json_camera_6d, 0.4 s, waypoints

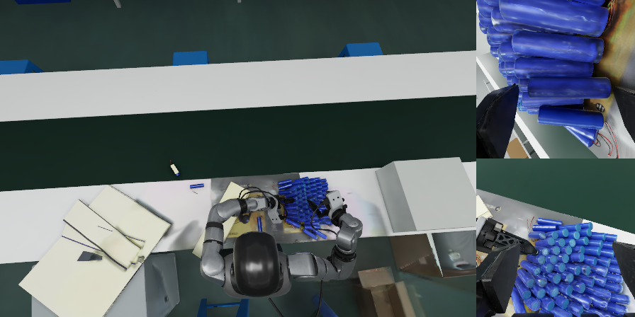R 322 155 911, -36 -45 82, 90 -38 19, 80. L 221 200 1063, 75 7 65, -65 26 72, 79. Camera 1104, 0 -36 -93
{"right": {"position": [0.322, 0.155, 0.911], "rotation": [-0.224, -0.810, -0.541, 0.904, -0.380, 0.195], "gripper": 0.080}, "left": {"position": [0.221, 0.200, 1.063], "rotation": [0.118, 0.964, -0.237, -0.648, 0.255, 0.718], "gripper": 0.079}}

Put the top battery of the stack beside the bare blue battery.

{"right": {"position": [0.322, 0.155, 0.911], "rotation": [-0.224, -0.810, -0.541, 0.904, -0.380, 0.194], "gripper": 0.080}, "left": {"position": [0.221, 0.202, 1.063], "rotation": [0.117, 0.965, -0.237, -0.648, 0.255, 0.718], "gripper": 0.054}}
